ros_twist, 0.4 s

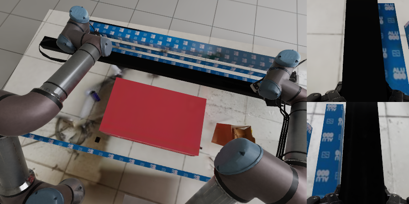R 777 -530 111, 0 -31 -95, -100 -2 0, 68. L 748 529 116, -1 31 -95, 100 3 0, 69. Camera 277 -36 938, 32 9 -94, 28 -96 0

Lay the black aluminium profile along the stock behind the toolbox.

right_twist: {linear: {x: -0.002, y: 0.001, z: -0.011}, angular: {x: 0.00, y: 0.00, z: 0.00}}
right_gripper: {position: 0.028}
left_twist: {linear: {x: -0.001, y: 0.001, z: -0.010}, angular: {x: 0.00, y: 0.00, z: 0.00}}
left_gripper: {position: 0.028}
